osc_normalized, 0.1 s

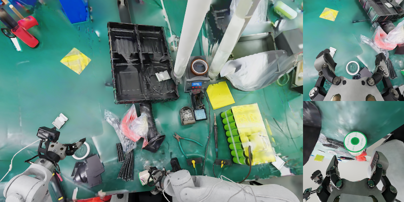R 167 1 76, 0 49 -87, -90 -39 -22, 104. L 360 342 213, 78 -23 -59, -27 -96 1, 120. Camera 315 -5 972, 25 0 -97, 1 -100 0

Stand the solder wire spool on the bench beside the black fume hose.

[0.001, 0.013, -0.033, 0.000, 0.000, 0.000, -0.73, 0.000, 0.000, 0.000, 0.000, 0.000, 0.000, -1.00]
